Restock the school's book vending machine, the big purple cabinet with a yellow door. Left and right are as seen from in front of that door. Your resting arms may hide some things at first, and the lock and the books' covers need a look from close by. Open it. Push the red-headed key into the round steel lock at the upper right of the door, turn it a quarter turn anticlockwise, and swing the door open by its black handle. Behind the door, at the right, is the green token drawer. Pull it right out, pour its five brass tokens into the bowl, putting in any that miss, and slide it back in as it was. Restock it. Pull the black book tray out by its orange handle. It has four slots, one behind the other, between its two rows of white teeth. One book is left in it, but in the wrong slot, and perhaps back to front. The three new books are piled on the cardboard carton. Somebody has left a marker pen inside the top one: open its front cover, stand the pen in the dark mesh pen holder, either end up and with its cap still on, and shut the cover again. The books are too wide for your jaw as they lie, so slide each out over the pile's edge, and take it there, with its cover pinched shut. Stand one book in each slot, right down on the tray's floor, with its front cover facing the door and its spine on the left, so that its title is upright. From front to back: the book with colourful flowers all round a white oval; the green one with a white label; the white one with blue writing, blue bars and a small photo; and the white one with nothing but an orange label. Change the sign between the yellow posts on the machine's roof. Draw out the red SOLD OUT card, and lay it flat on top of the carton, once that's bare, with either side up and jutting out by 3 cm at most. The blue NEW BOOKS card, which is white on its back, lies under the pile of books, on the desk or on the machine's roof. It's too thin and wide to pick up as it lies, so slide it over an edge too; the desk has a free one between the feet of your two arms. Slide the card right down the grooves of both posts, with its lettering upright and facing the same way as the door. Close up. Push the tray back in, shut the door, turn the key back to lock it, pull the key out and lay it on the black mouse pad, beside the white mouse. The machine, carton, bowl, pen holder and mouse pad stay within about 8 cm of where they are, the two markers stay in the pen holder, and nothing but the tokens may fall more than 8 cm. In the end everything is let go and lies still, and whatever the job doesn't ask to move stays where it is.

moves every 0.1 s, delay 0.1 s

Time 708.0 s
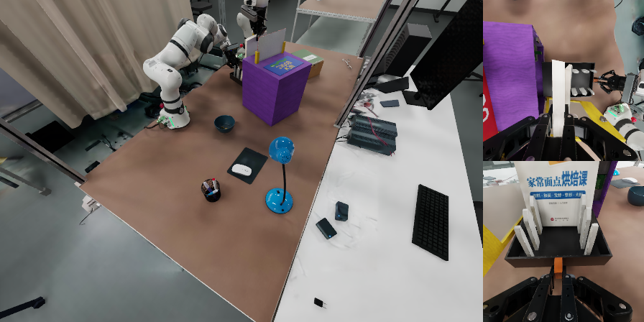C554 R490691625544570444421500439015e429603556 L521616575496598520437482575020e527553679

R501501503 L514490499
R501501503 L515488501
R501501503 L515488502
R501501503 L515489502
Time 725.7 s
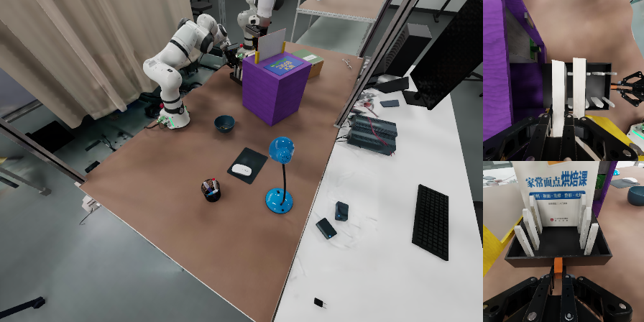C554 R490691625544570444421500439015e429603556 L525643581490599504438491578020e522546695

R501501503 L495500498
R501501503 L496500499
R501501503 L497500500
R501501503
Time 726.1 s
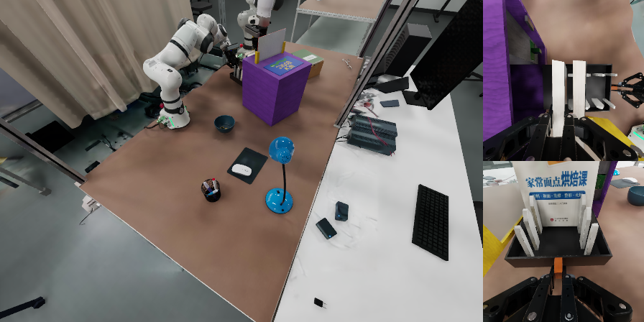C554 R490691625544570444421500439015e429603556 L525643581490599503438491578020e522546695

R501501503
R501501503
R501501503
R501501503 L500500501501499500514
R501501503 L500500501501499500510
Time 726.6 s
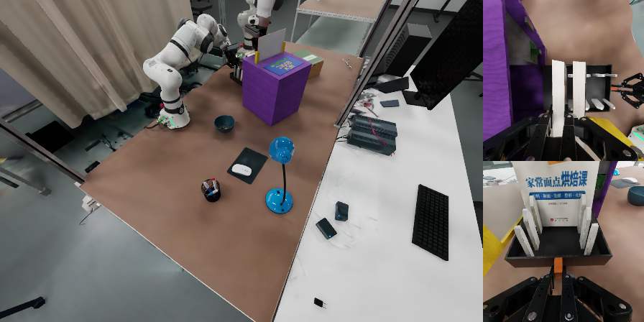C554 R490691625544570444421500439015e429603556 L524643581490599503438492578020e522546695

R501501503 L500500501501499500510
R501501503
R501501503 L502493501
R501501503 L502487501
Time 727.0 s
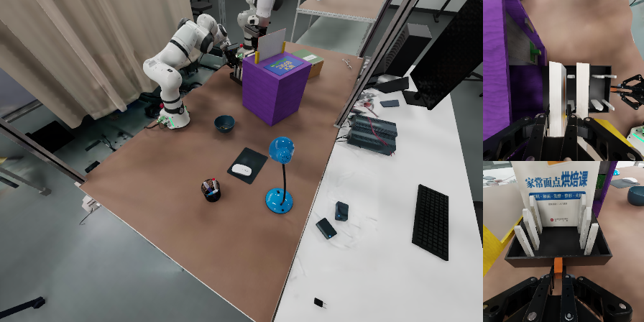C554 R490691625544570444421500439015e429603556 L524643580489599503437491577030e522546695

R501501503 L502478501
R501501503 L502470502
R501501503 L502461503
R501501503 L503455504
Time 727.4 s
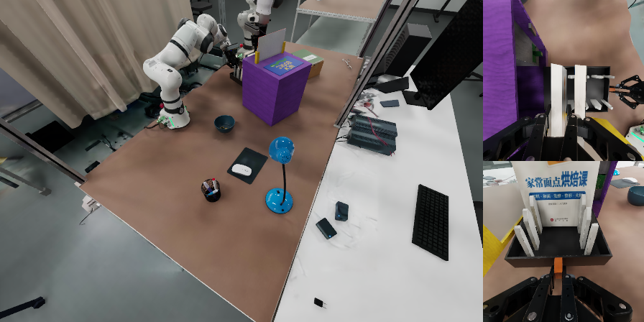C554 R490691625544570444421500439015e429603556 L524638580489599502437492577030e521546696

R501501503 L504452505501499500540
R501501503 L506451505501498500540
R501501503 L515458510501494500540
R501501503 L524465515502490499540
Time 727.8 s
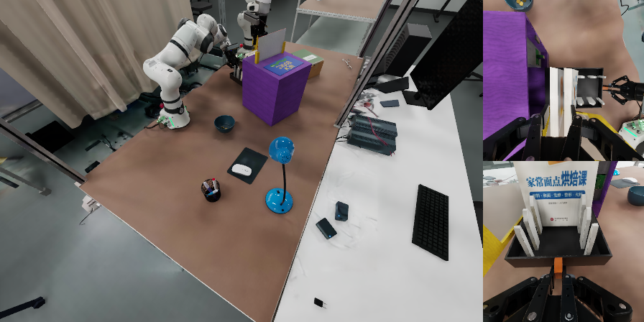C554 R490691625544570444421500439015e429603556 L523625580490599502437492577047e520545698

R501501503 L542478527502484499537
R501501503 L556488536502480499528
R501501503 L568500546502476499518
R501501503 L575510554503475499509
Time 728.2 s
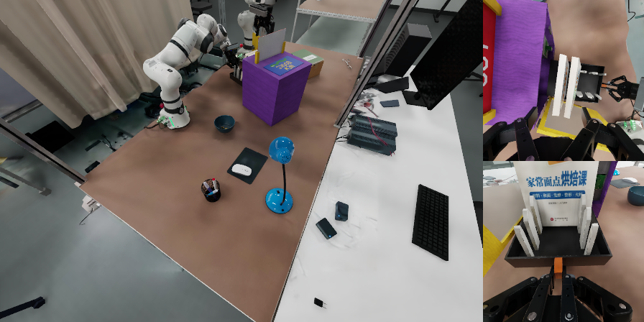C554 R490691625544570444421500439015e429603556 L533619585490600501425492566085e519544703

R501501503 L576517559502474498500
R501501503 L575520559502474498500
R501501503 L574522557500473497500
R501501503 L573523555500473497500
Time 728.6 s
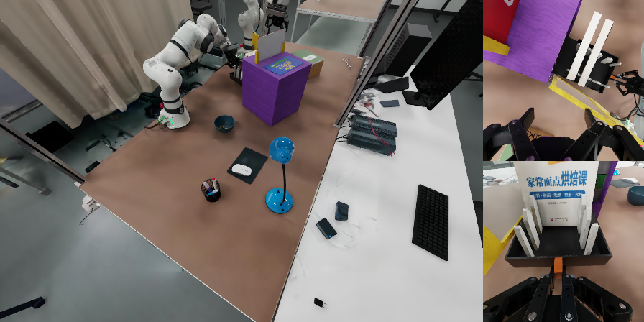C554 R490691625544570444421500439015e429603556 L556623600491600502411491544089e517543709

R501501503 L573523554499473496500
R501501503 L574523553500473496500
R501501503 L575522553500472495500
R501501503 L576522554501472495500
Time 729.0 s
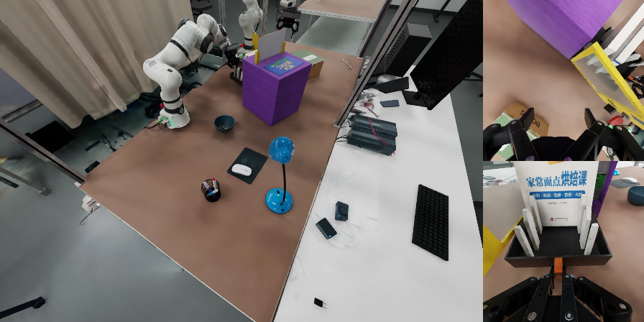C554 R490691625544570444421500439015e429603556 L578629615491600500402491517089e516543713

R501501503 L577521554502472495500
R501501503 L578520554502472495500
R501501503 L579520553502472495500
R501501503 L580520552503473495500
